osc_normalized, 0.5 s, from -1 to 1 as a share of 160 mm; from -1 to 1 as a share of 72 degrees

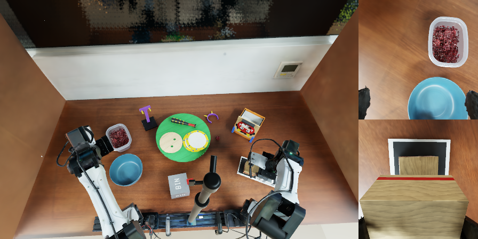R 198 -340 113, 27 10 -96, 89 -41 21, 70. L 246 389 291, 54 30 -79, 51 -86 2, 90. Camera -106 41 1012, 55 0 -83, -3 -100 -2

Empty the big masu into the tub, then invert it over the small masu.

[-0.004, 0.079, -0.153, 0.028, 0.022, 0.000, 0.37, 0.000, 0.000, 0.000, 0.000, 0.000, 0.000, -0.91]
